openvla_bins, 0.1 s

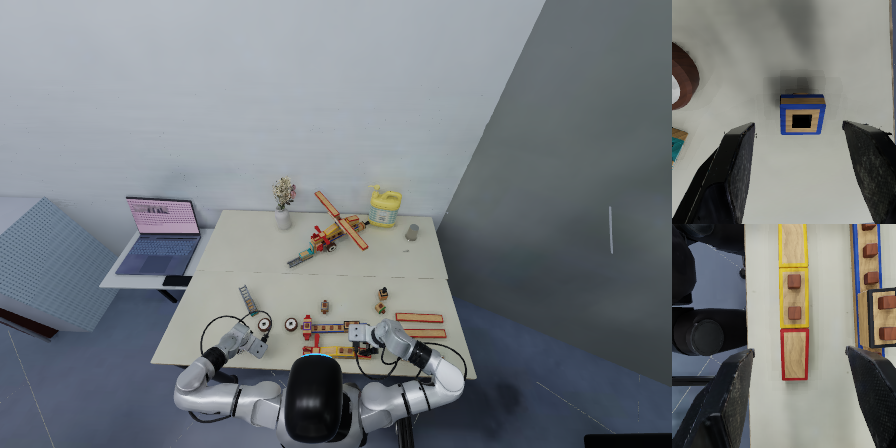R 83 405 856, -44 57 70, 5 -76 65, 51. L -341 446 945, -19 55 81, -42 70 -58, 51. Camera 1066, -1 -65 -76

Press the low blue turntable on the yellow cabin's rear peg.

128 128 128 128 128 128 160 127 128 128 128 128 129 158
